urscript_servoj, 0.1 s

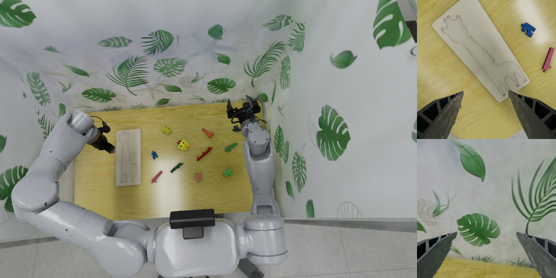R joints -82 -76 90 -117 20 50 -1, 556 -199 315, 95 14 -28, 14 -99 -3, 78. L joints -32 -33 61 -76 -59 52 -53, 400 423 183, -8 -3 -100, -56 -82 7, 58. Camera 64 -46 1191, 33 -1 -94, -7 -100 -1
servoj([-1.4230, -1.3187, 1.5792, -2.0352, 0.3412, 0.8768, -0.0105]) # right
rq_move(0) # right
servoj([-0.5567, -0.5686, 1.0693, -1.3303, -1.0379, 0.9000, -0.9321]) # left
rq_move(65) # left

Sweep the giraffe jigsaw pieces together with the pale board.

servoj([-0.5590, -0.6200, 1.1299, -1.2911, -0.9176, 0.7063, -1.0465]) # left
rq_move(66) # left
